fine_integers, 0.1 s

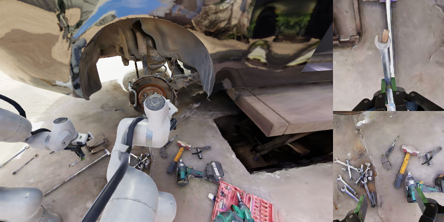R 347 -328 392, 49 -2 -87, 2 -100 4, 88. L 375 221 89, 1 0 -100, -61 -79 -1, 12. Camera -244 -368 980, 79 2 -61, 2 -100 0
34685,-32814,39233,30097,380,7873,8759,37498,22141,8934,-29652,10164,-157,1162

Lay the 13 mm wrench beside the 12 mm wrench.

34685,-32813,39232,30097,381,7873,8760,36098,28943,9231,-30016,9255,-317,31
